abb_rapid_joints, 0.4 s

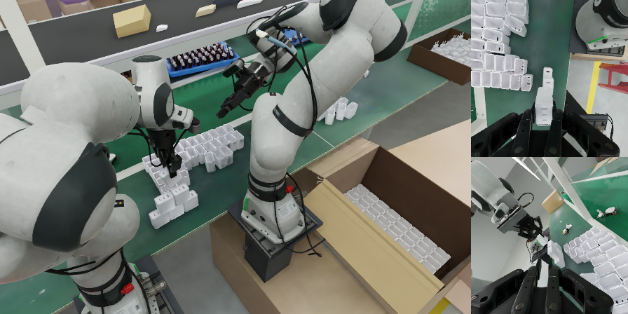R joints 52 -35 -93 -145 15 92 -92, 262 -268 244, -24 92 -30, 75 -2 -66, 18. L joints -21 -37 -38 -160 -28 121 50, 170 -16 199, -8 3 -100, -99 -8 8, 32. Camera -465 197 901, 57 -41 -71, -58 -81 0
T_ROB_R: MoveAbsJ [52.1,-35.1,-93.1,-145.1,14.9,91.9,-91.8], vmax, fine, tool0;
T_ROB_R: g_MoveTo 17.8;
T_ROB_L: MoveAbsJ [-20.6,-36.6,-38.0,-159.9,-28.1,121.4,50.1], vmax, fine, tool0;
T_ROB_L: g_MoveTo 32.1;

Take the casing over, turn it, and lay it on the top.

T_ROB_L: MoveAbsJ [-17.9,-34.9,-46.9,-155.9,-18.8,116.1,43.4], vmax, fine, tool0;
T_ROB_L: g_MoveTo 0.0;
